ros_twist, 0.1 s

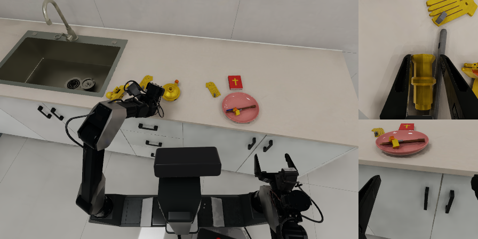R 126 -340 78, 100 -2 -3, -2 -100 0, 105. L 457 167 24, 75 26 -61, 53 -80 30, 36. Camera -115 -7 798, 50 1 -87, -2 -100 -2

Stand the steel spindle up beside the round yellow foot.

right_twist: {linear: {x: 0.000, y: 0.000, z: 0.000}, angular: {x: 0.00, y: 0.00, z: 0.00}}
right_gripper: {position: 0.105}
left_twist: {linear: {x: -0.001, y: 0.002, z: -0.008}, angular: {x: 0.00, y: 0.00, z: 0.00}}
left_gripper: {position: 0.036}
